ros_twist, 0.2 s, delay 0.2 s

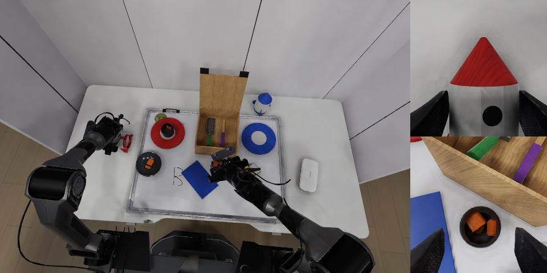R 300 -69 96, 49 30 -82, 52 -86 0, 62. L 383 373 38, 19 33 -92, 98 -7 18, 62. Camera 63 -20 876, 40 2 -92, 9 -100 1

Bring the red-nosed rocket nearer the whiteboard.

right_twist: {linear: {x: 0.027, y: 0.028, z: -0.078}, angular: {x: 0.03, y: -0.03, z: 0.02}}
right_gripper: {position: 0.063}
left_twist: {linear: {x: -0.005, y: 0.001, z: -0.004}, angular: {x: 0.00, y: 0.05, z: 0.01}}
left_gripper: {position: 0.086}
